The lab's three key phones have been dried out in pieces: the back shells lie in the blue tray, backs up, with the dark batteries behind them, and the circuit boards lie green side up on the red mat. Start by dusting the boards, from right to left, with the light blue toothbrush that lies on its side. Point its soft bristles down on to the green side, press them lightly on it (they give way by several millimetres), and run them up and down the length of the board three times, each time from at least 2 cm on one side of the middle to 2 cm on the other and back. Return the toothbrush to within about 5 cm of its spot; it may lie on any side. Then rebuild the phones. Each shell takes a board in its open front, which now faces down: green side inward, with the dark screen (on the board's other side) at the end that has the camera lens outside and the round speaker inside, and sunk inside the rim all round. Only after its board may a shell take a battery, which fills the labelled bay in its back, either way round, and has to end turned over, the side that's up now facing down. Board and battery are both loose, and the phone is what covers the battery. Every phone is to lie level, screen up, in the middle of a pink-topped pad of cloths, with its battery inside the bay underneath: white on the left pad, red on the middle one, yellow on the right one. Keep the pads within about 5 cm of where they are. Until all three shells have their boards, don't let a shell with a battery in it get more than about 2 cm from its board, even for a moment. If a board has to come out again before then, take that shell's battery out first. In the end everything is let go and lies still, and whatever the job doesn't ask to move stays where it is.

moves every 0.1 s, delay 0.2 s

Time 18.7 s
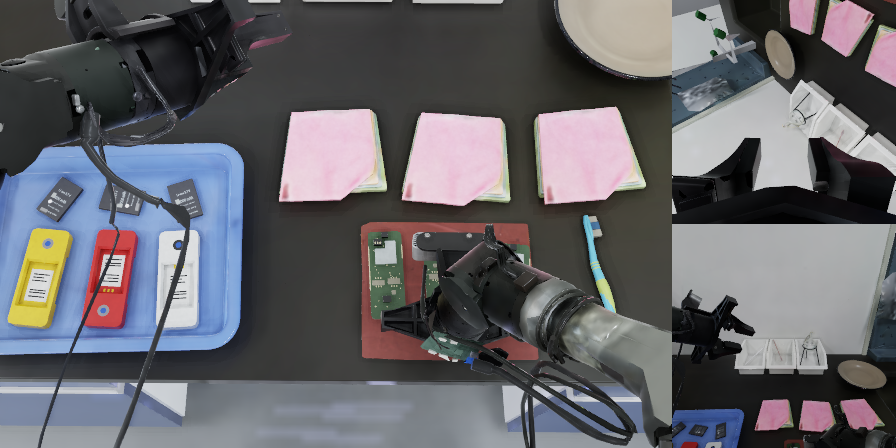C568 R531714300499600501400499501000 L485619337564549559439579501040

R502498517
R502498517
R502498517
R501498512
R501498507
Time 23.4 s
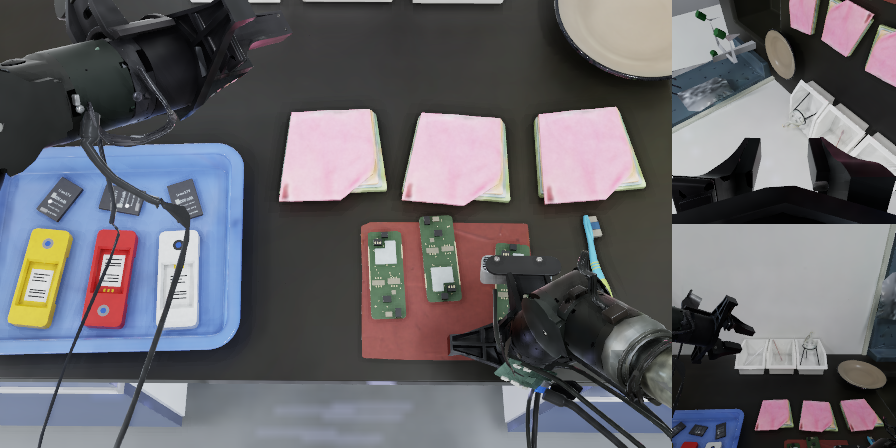C568 R549714293498600501400498501000 L485619337564549559439579501040

R500498505
R501498509
R501499512
R502498514
R502498514
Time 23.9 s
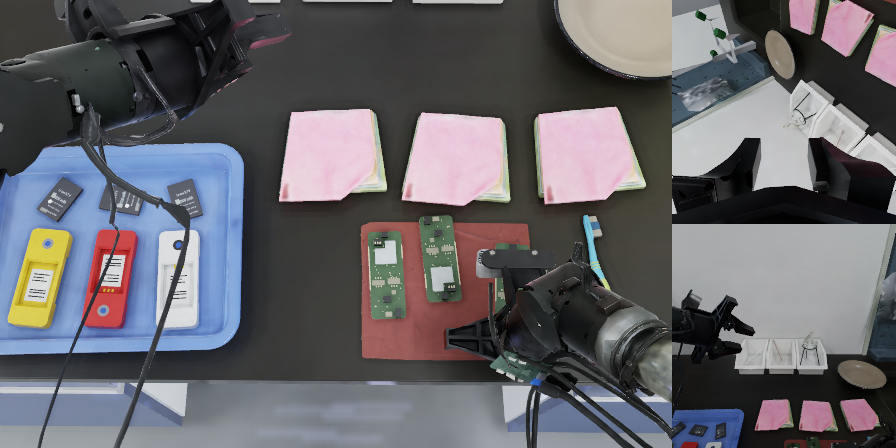C568 R548714295499600501400499501000 L485619337564549559439579501040

R503498514
R503499514
R503498514
R503498514
R503498514
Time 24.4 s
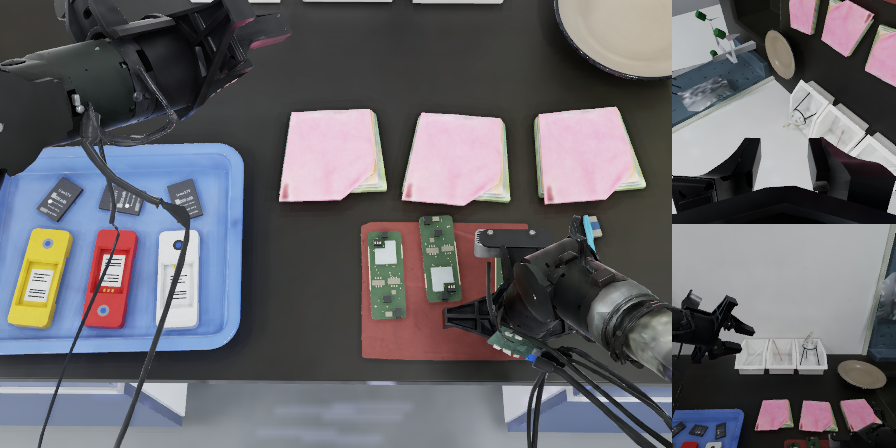C568 R548714301499600500400499501000 L485619337564549559439579501040

R502498515
R502498515
R503498515
R503498515
R503498510
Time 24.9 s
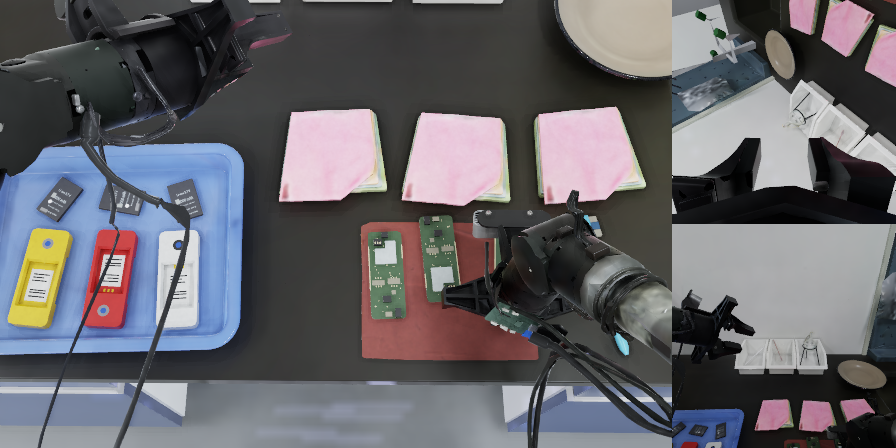C568 R548714307499600500400499501000 L485619337564549559439579501040

R503498505
R506484497507497504500
R509470491514495507500
R518468495519493510500
R524474503521492511500
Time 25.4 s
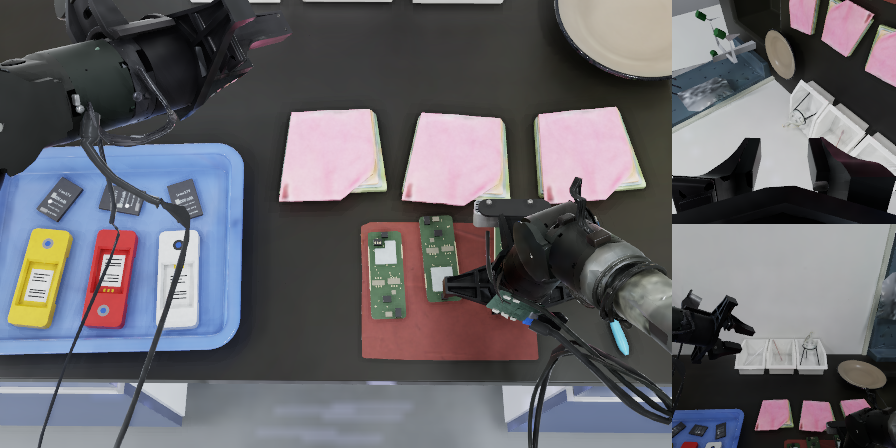C568 R549712309498600502400498498000 L485619337564549559439579501040

R532483511522493508500
R536486516523493504500
R539487516523495499500
R537488515522497497500
R532490513519499496500
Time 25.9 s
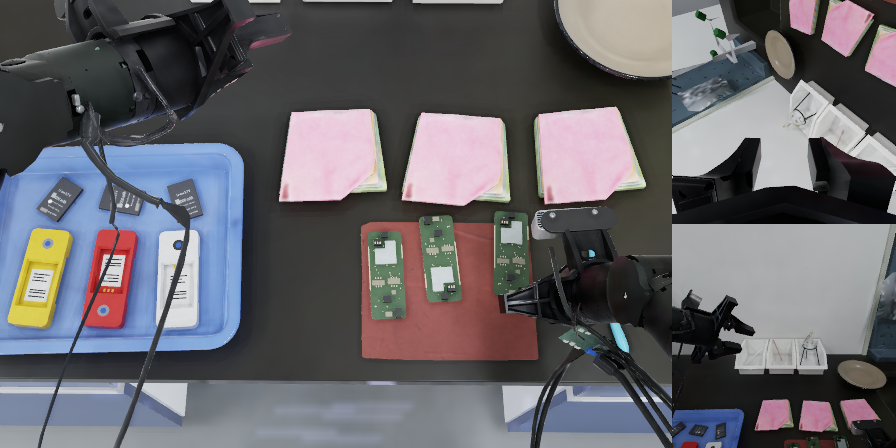C568 R561705310487596526401490487000 L485619337564549559439579501040

R528491510516500495500
R524491508513501495500
R521491507511502495500
R518491507510503496500
R515492507509503497500
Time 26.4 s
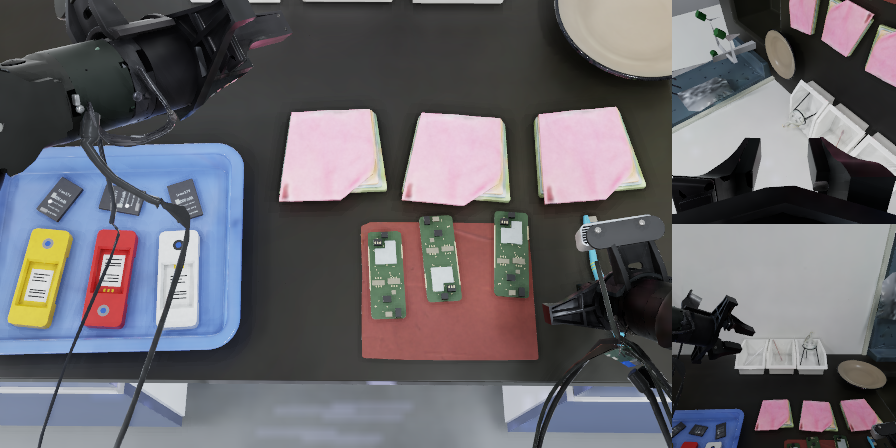C568 R572704312491591542402499481000 L485619337564549559439579501040

R514492506508503497500
R513492506508503498500
R513492506508503498500
R513493506508503497500
R510493506507503498500
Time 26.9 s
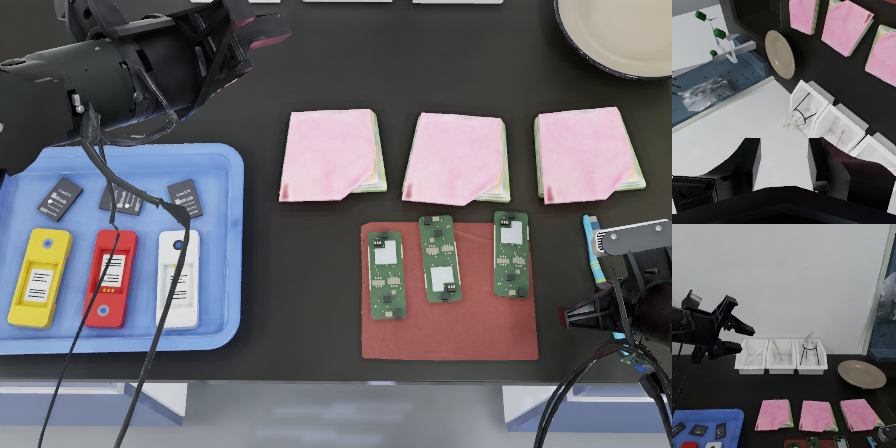C568 R577703312495588546402504481000 L485619337564549559439579501040

R508493506506503498500
R506493506505503499500
R505493506505503500500
R505493505505503500500
R504493505505503499500
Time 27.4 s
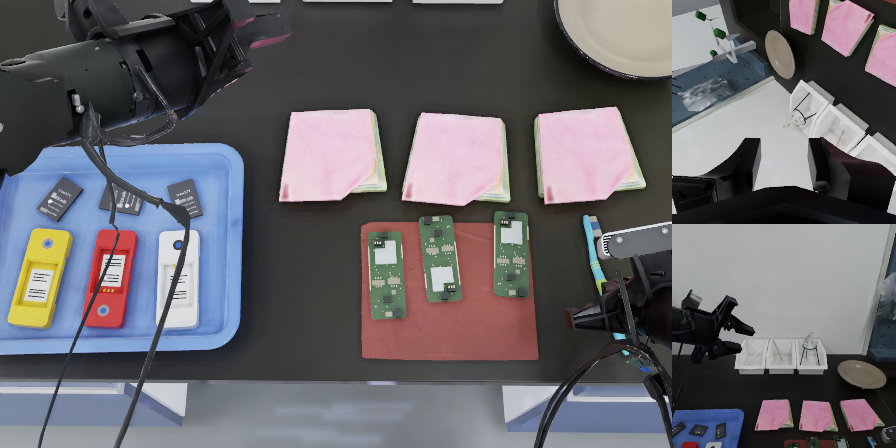C568 R579703312496587548402506481000 L485619337564549559439579501040

R503495504504503500500
R502497503502502500500
hold
hold
hold
